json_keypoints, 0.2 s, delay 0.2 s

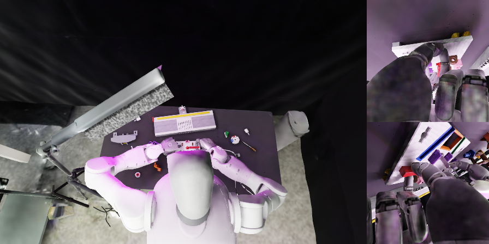R 386 -43 30, 5 48 -87, -100 9 -1, 9, tips -39 -87 194, -40 -103 194, -26 -79 97, -5 -80 91, 14 -85 82. L 376 86 22, 19 -21 -96, 65 -70 29, 0, tips -35 97 185, -37 104 187, -22 83 95, -3 85 90, 15 90 78. Camera 7 29 1301, 40 1 -91, 1 -100 -1
{"right": {"points": [379.6, -101.0, 134.4, 399.9, -44.2, 29.7, 371.3, -41.5, 29.5], "thumb": [-39.1, -87.0, 193.7], "index": [-40.3, -103.4, 194.5], "middle": [-25.5, -78.7, 97.0], "ring": [-4.5, -80.4, 90.8], "little": [14.0, -84.7, 81.8]}, "left": {"points": [353.1, 111.5, 136.7, 382.9, 79.0, 24.6, 369.9, 93.0, 18.9], "thumb": [-35.1, 97.4, 185.3], "index": [-36.7, 103.9, 186.7], "middle": [-22.2, 83.3, 95.4], "ring": [-3.1, 85.0, 89.7], "little": [15.4, 89.9, 78.1]}}

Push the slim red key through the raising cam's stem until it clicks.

{"right": {"points": [379.2, -95.0, 134.2, 395.0, -37.4, 29.6, 375.1, -35.6, 29.5], "thumb": [-39.2, -86.8, 193.8], "index": [-40.2, -103.4, 194.4]}, "left": {"points": [352.0, 111.9, 134.2, 381.0, 80.8, 21.5, 368.0, 94.9, 16.0], "thumb": [-35.2, 97.2, 185.5], "index": [-36.7, 103.7, 186.6]}}
